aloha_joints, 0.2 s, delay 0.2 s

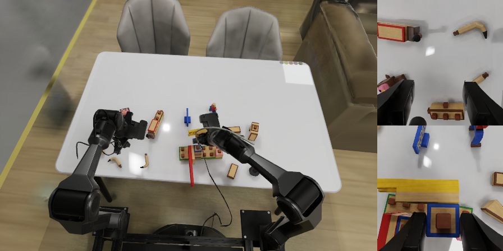R joints 44 95 -74 -18 45 42, 324 -43 153, 46 14 -88, 26 -96 -2, 31. L joints -3 85 -68 1 68 91, 295 272 169, 24 -1 -97, -96 17 -24, 47. Camera -101 13 960, 51 4 -86, 7 -100 0
[-0.050, 1.486, -1.190, 0.022, 1.182, 1.590, 0.49, 0.764, 1.651, -1.292, -0.312, 0.785, 0.727, 0.32]

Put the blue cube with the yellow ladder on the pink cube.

[-0.050, 1.486, -1.190, 0.022, 1.182, 1.590, 0.50, 0.739, 1.583, -1.077, -0.426, 0.686, 0.913, 0.00]
